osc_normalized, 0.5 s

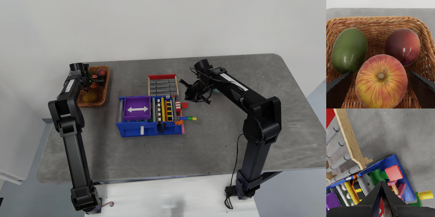R 412 -123 140, 27 41 -87, -45 -75 -49, 0. L 655 379 53, 70 -4 -72, -5 -100 1, 86. Camera -134 23 865, 57 -4 -82, -8 -100 -1

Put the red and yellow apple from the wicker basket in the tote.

[0.000, 0.000, 0.000, 0.000, 0.000, 0.000, 1.00, 0.000, 0.001, -0.001, 0.000, 0.000, 0.000, -0.99]
